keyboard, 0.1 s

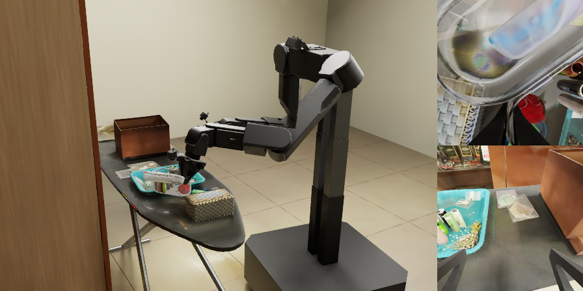R -113 716 2008, -88 36 -30, -32 2 95, 99. L -123 717 1587, -29 93 -23, -62 0 79, 7. Camera 823, 0 34 94, 100 0 0

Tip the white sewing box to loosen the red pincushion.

L> a1 r1 w2 k1 e4 x7
